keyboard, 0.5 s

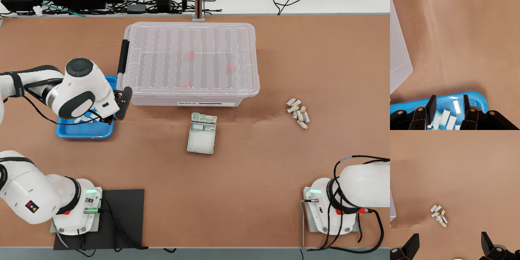R 617 511 600, 0 100 -4, 99 0 -13, 89. L -343 884 398, -6 100 4, -22 3 -98, 42. Camera 1040, -1 94 35, 100 1 0

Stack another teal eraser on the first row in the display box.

L> a55 f20 w18 i1 e1 j2
